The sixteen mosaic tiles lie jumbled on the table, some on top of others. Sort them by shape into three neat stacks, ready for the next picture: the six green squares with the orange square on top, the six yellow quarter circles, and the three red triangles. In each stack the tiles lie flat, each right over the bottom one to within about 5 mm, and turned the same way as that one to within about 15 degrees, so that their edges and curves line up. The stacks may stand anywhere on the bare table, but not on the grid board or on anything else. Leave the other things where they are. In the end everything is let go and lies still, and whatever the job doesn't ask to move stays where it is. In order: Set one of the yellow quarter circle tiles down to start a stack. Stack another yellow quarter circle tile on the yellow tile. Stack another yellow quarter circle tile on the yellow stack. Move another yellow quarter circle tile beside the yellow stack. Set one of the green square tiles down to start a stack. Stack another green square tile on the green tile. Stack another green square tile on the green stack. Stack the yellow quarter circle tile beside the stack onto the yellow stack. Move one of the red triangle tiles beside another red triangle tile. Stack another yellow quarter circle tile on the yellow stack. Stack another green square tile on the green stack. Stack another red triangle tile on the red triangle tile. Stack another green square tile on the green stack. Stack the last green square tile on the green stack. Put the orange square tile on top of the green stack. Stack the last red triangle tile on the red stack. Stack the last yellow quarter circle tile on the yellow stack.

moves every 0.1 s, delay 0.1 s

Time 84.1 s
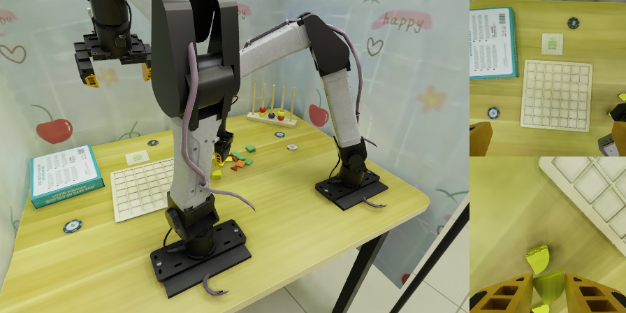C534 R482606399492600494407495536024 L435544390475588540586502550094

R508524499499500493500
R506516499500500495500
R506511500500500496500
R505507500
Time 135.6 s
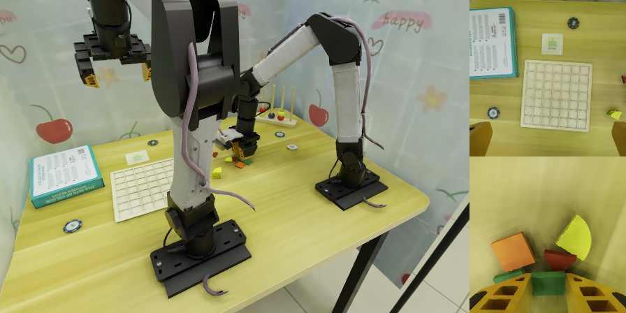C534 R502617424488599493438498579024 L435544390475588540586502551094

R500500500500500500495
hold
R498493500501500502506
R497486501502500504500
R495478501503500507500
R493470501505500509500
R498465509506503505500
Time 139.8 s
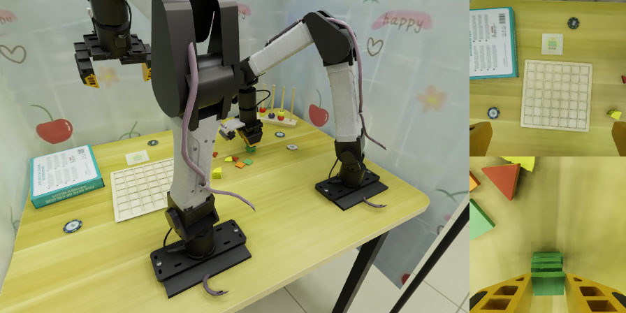C534 R511612437508600506453499588024 L435544390475588540586502551094

hold
hold
hold
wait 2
R500500500500500500517
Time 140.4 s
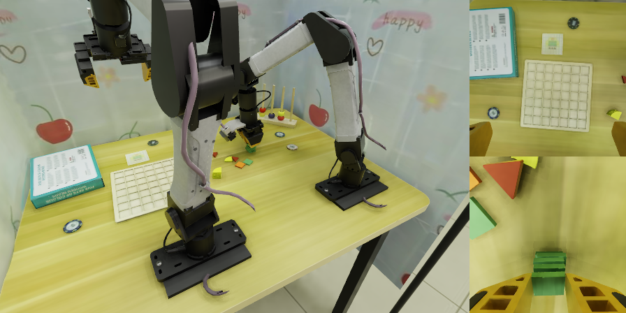C534 R511613437509599505453499588024 L435544390475588540586502551094

R500500500500500500517
R500500500500500500510
hold
hold
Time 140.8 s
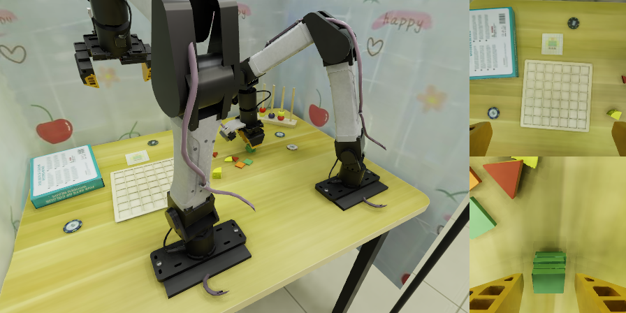C534 R511613437509599505453499588040 L435544390475588540586502551094

hold
R498493501501500502500
R496486502503500504500
R494478503504500507500
R492470504506500510500
R490472493504492511500
R491478482502484509500
R490488467500472508500
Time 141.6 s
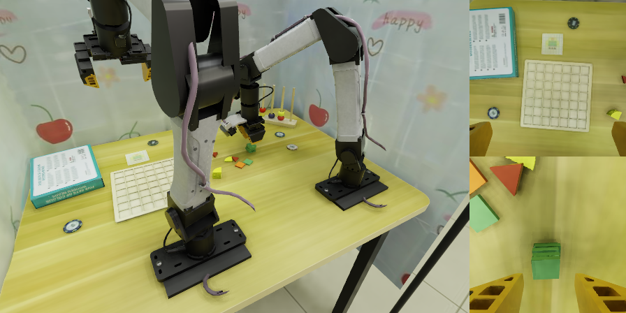C534 R511608437503600509451494587040 L435544390475588540586502551094

R486494455498463509500
R485499454497463509500
R486502459498465509500
R490499473498476507500
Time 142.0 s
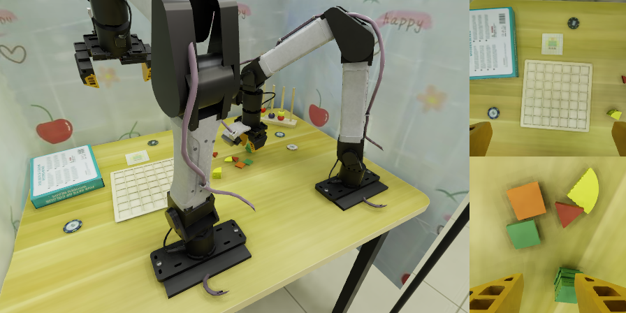C534 R508611424496600507426492567040 L435544390475588540586502551094

R493494483499484506500
R492489492500491506500
R491488494500494506500
R491488494500495505500
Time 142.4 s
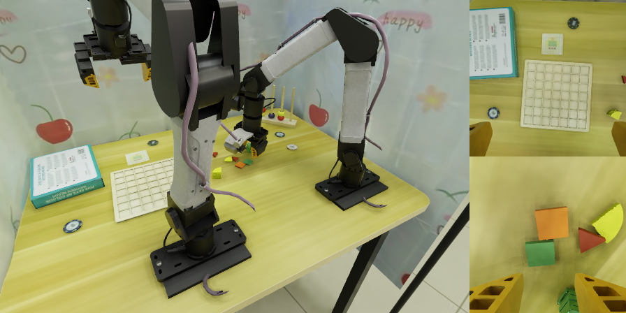C534 R509612422495600505420493560040 L435544390475588540586502551094

R491488494500495505500
R493490495500496505500
R494493497500498504500
R497497499
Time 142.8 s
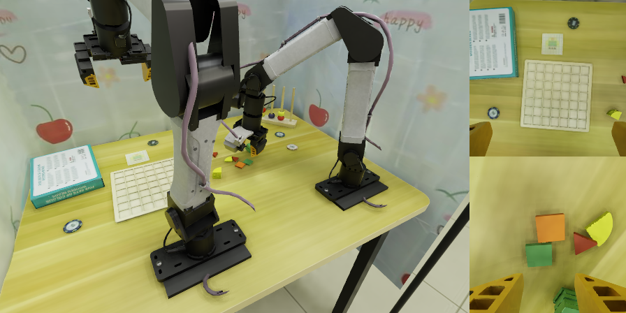C534 R507610420490599505419489557040 L435544390475588540586502551094

hold
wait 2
R502510498499500496500
R504521496497500492500
R505526496496500490500
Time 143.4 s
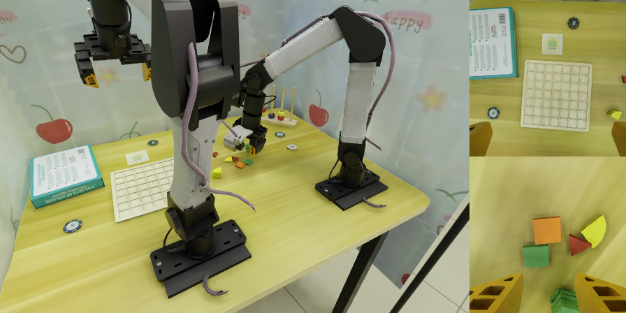C534 R507610420490599504418490556040 L435544390475588540586502551094

R507529498496500489500
R504521499497501492500
R502514500498501495500
R500509501499501496500
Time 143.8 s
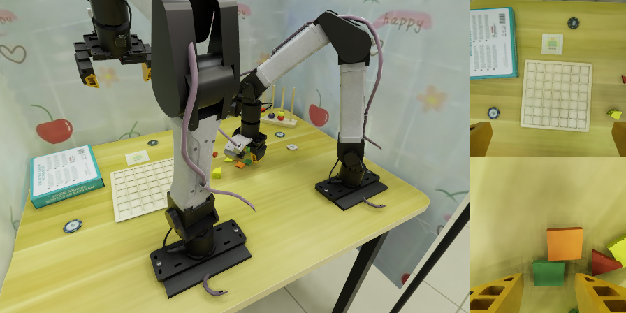C534 R508617419498600501417498556040 L435544390475588540586502551094

R499507501
R499506501
R499505501
R499505501
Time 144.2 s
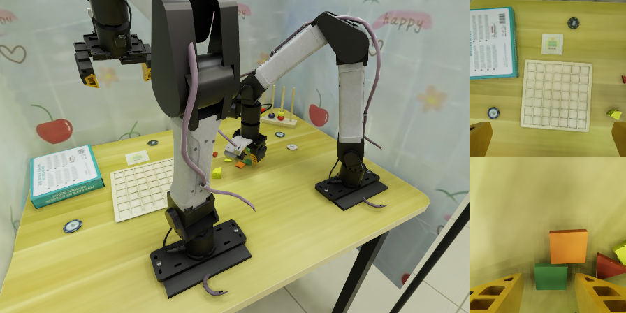C534 R509617418499600500417499556040 L435544390475588540586502551094

R498505501
R498503502
R497501502
R498500502
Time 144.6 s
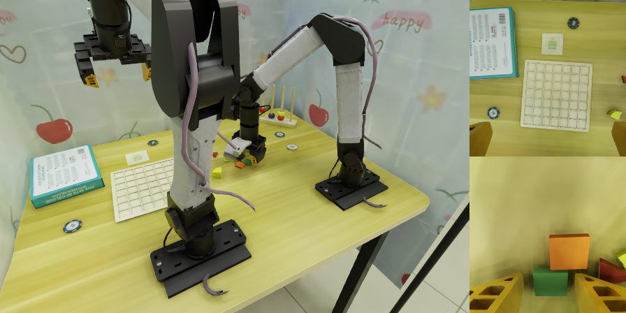C534 R508619419501600500417501556040 L435544390475588540586502551094

hold
hold
hold
hold
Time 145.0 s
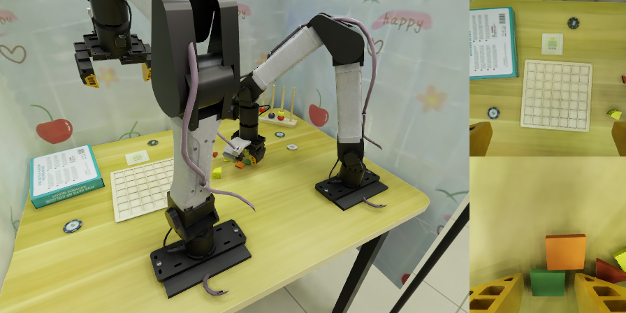C534 R508619419501600500418501557040 L435544390475588540586502551094

R500500501500500500479
R500500501500500500479
R500500501500500500489
hold
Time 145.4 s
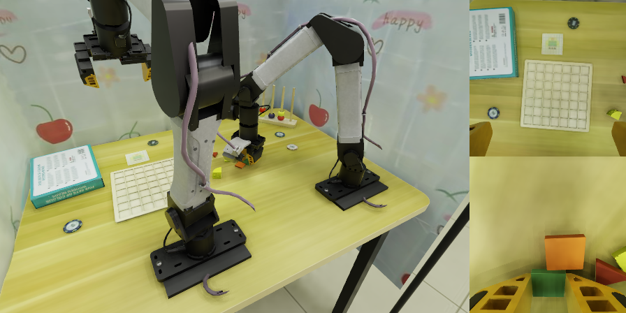C534 R508619419501600500418501557024 L435544390475588540586502551094

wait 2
R498491501501500503506
R496483502502500506500
R493473502504500510500
R491464503505499513500
R496462513504507510500
R503466522501515506500
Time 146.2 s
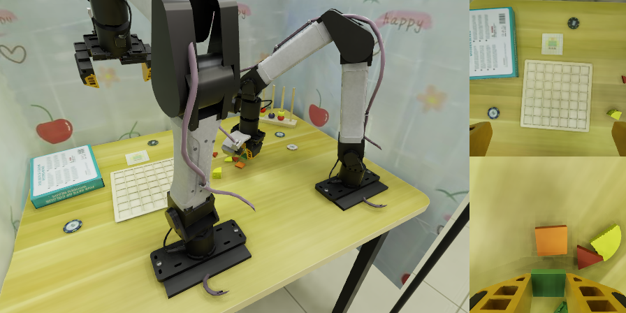C534 R506611420492600503418492557024 L435544390475588540586502551094

R506472536500526504500
R506475546500533504500
R506482543499532504500
R506490538499530502500
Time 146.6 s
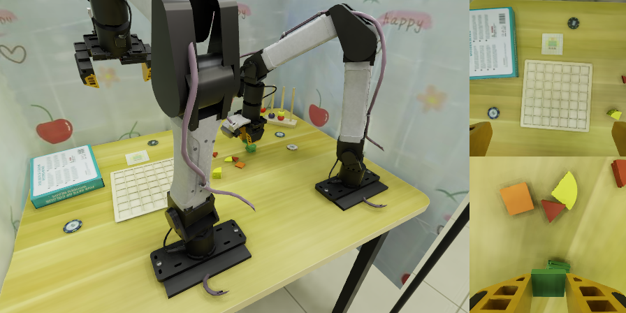C534 R508603433490599506439489578024 L435544390475588540586502551094

R506499521498519500500
R504501509498511500500
R502500502499505500500
R502499501
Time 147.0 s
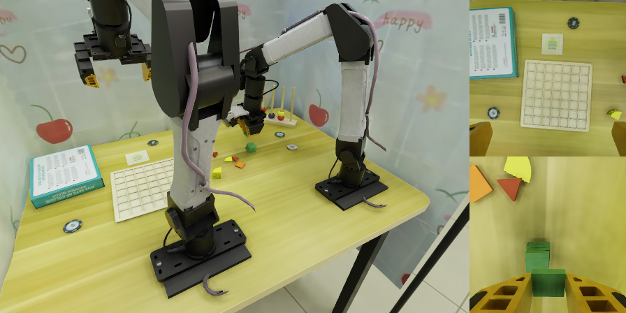C534 R509603438491599506451490587024 L435544390475588540586502551094

R502499501
R502499502
R501499502
hold
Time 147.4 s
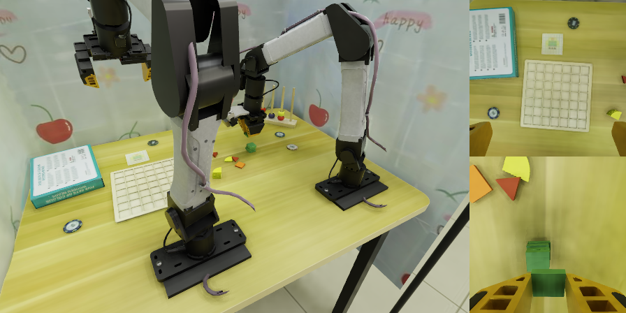C534 R509603439491599506453491588024 L435544390475588540586502551094

hold
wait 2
R503510498498499497500
R505519496496499495500
R506523495495499493500
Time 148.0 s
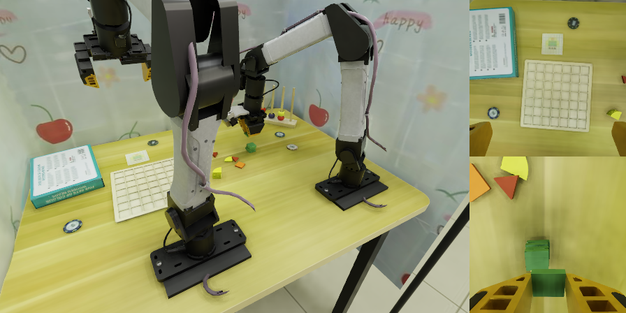C534 R510604439493600505453492588024 L435544390475588540586502551094

R507523495495500493500
R505517496496500495500
R504512496497500497500
R503506497
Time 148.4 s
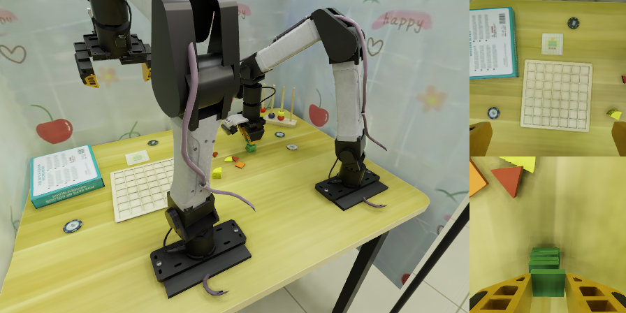C534 R511610438499600501453499588024 L435544390475588540586502551094

R502504497
R502503498
R502503498
R502503498
R502504497
R502503497
R502503497
R503503498
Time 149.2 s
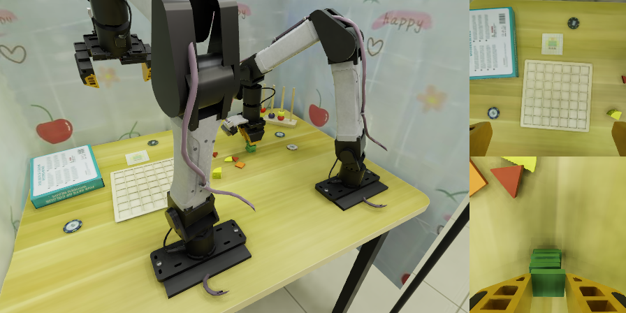C534 R511611438499600500453500588024 L435544390475588540586502551094

R503503498
R503503498
R503503498
R503502498
R502501499
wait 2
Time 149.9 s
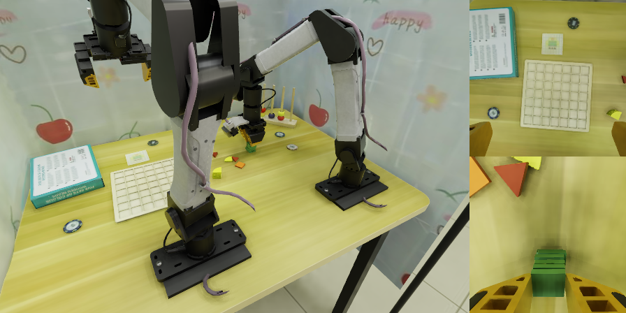C534 R512612437500600499453501588024 L435544390475588540586502551094

hold
R500500500501499500517
R500500500501499500517
R500500500500499500510
hold
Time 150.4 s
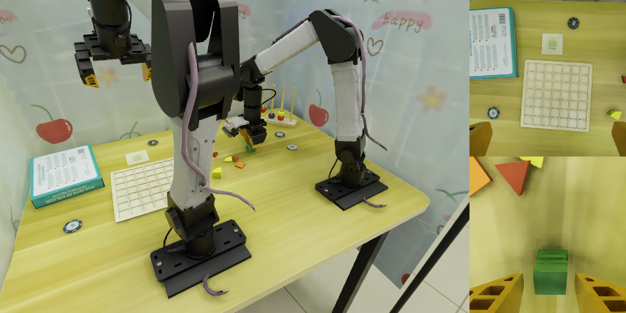C534 R512612437501600499453502588040 L435544390475588540586502551094

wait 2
R498492502502500502500
R496485503503500504500
R494477504505500507500
R491469506507500509500
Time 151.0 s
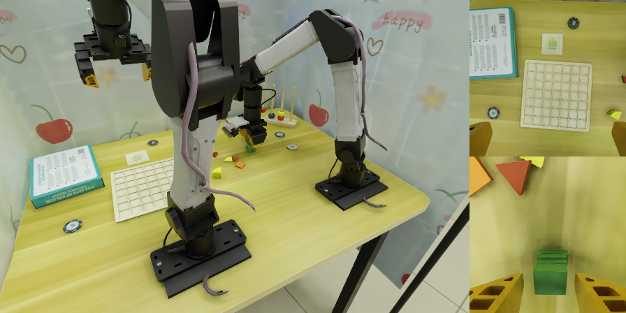C534 R512611437500600499452501588040 L435544390475588540586502551094

R486472491506492509500
R482480476505483506500
R477490457504472504500
R474497445504465503500
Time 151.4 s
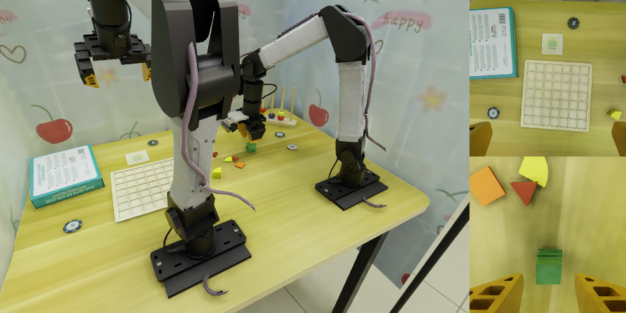C534 R508606433495600502444495583040 L435544390475588540586502551094

R475505448504466503500
R478509454504469503500
R488506473503480503500
R496502487502489501500
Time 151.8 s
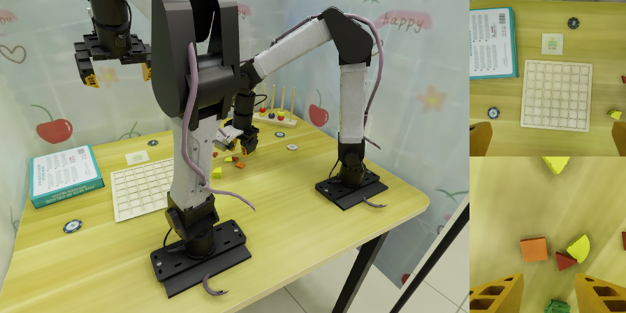C534 R499610415491600502418491556040 L435544390475588540586502551094

R499500497501496500500
R498498499
R498498499
R498498499
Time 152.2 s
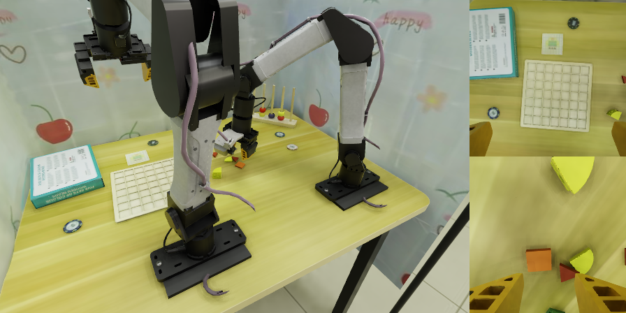C534 R500610415491600502416491554040 L435544390475588540586502551094

R498498499
R498498499
R498498500
R499498501
R499498501
R499498501
R499498501
R499498501
R499498500
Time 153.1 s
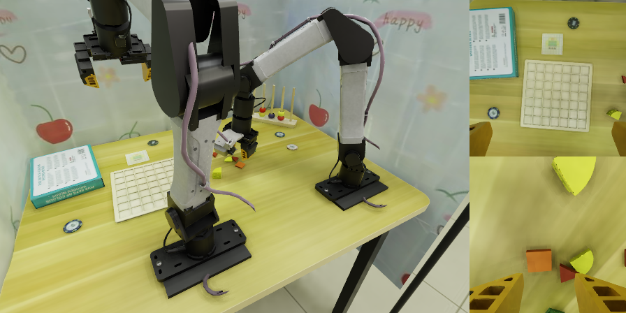C534 R500610414491600502416491553040 L435544390475588540586502551094

R499498500
R499498500
R499498500
R499498500
R499498500
R499498500
hold
R499498500
R499498500
R499498501
R501508499499500498500
R502519498498500494500
R504525498498500492500
R505529498497500490500
R505525499498501492500
R503519500498501494500
R502513500499501496500
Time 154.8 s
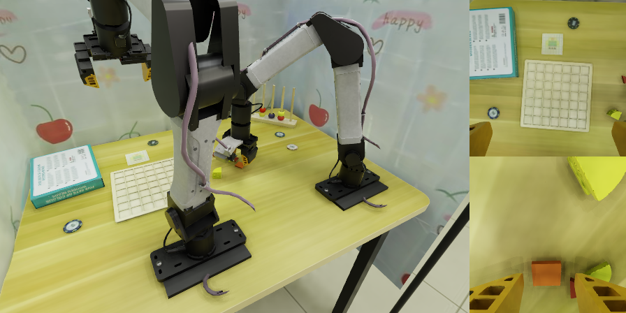C534 R501615414498600501415498553040 L435544390475588540586502551094

R501511500499501497500
R501510500499501497500
R501510500499501497500
R501510500499501497500
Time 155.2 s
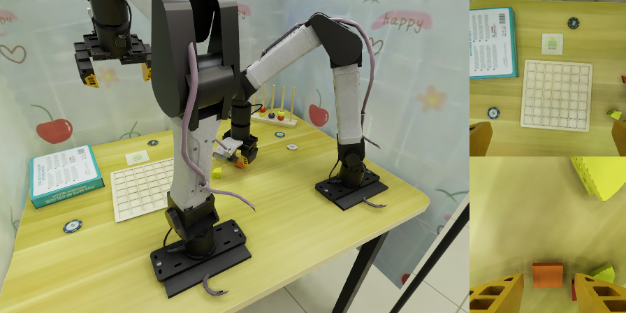C534 R501616414499600500415499553040 L435544390475588540586502551094

R501509500
R500505500
R499502501
hold
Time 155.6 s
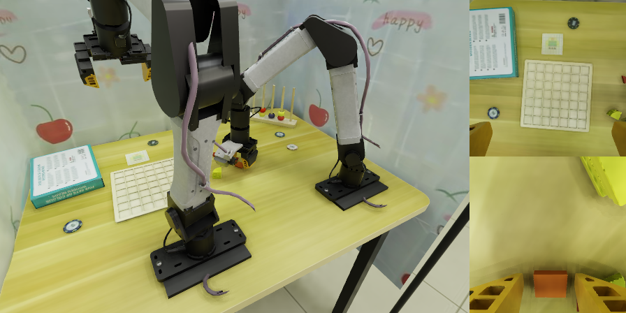C534 R501618414501600500415501553040 L435544390475588540586502551094

hold
hold
hold
R500500500500500500479
R500500500500500500479
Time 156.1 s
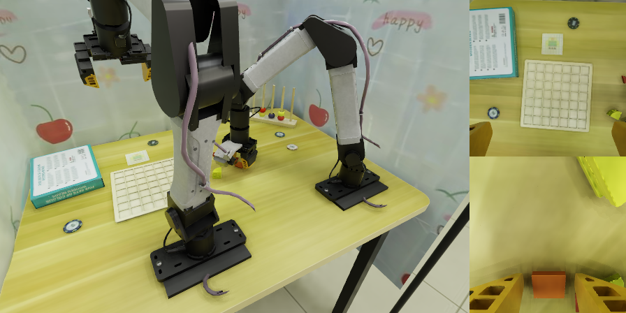C534 R501619414501600500416501554030 L435544390475588540586502551094

R500500500500500500490
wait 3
R498493500501500502506
R497486501501500505500
R494478501502500508500
R493470501503500510500
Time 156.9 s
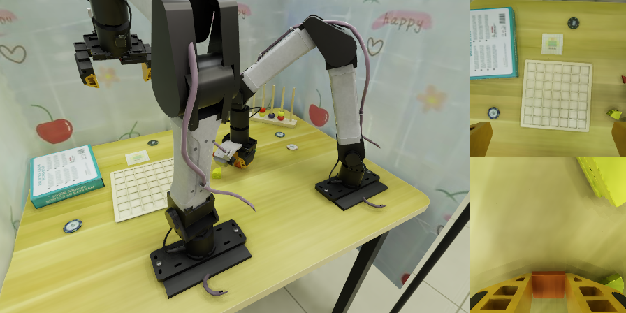C534 R501618414501600500416501554024 L435544390475588540586502551094

R500458515503508509500
R508452528502516507500
R515456546501527506500
R519462558501535506500
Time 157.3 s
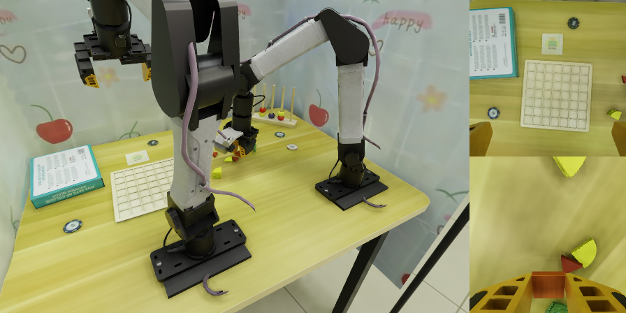C534 R502606421494600502424494564024 L435544390475588540586502551094

R520478554500534505500
R519489546500531504500
R512493525500520503500
R506494510500511502500
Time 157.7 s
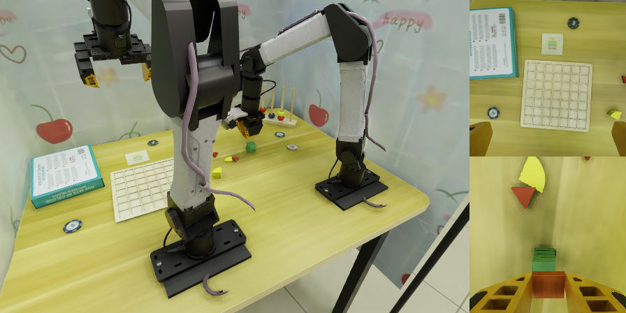C534 R509603438493600505450492586024 L435544390475588540586502551094

R502494502500504502500
R501494500
R501494500
R501494500
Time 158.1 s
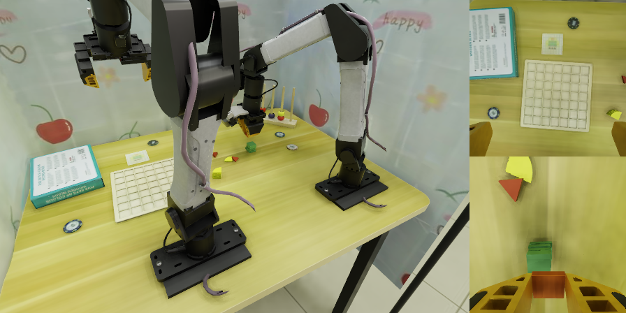C534 R509603438493600505452492588024 L435544390475588540586502551094

R501494500
R501494500
R501495500
R501497500
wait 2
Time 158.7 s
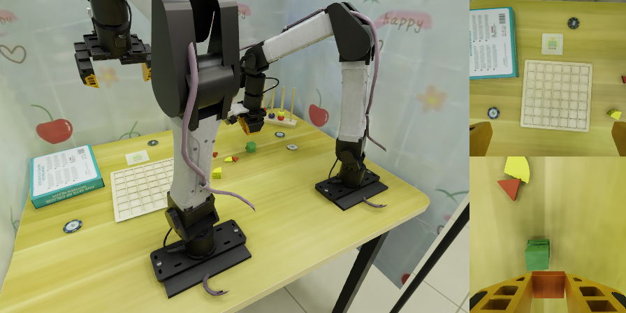C534 R509601438491599506453491588024 L435544390475588540586502551094

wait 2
R502510498498500497500
R504519498496500494500
R505525497495500492500
R506530496494500491500
R505526497495500492500
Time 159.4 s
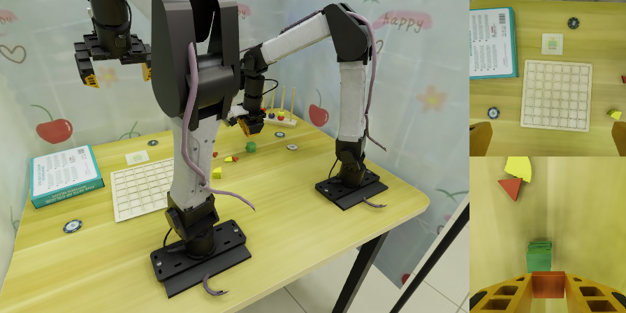C534 R510605438495600503453495588024 L435544390475588540586502551094

R504520497496500494500
R503516498497500495500
R503514498498500496500
R503513498498500496500
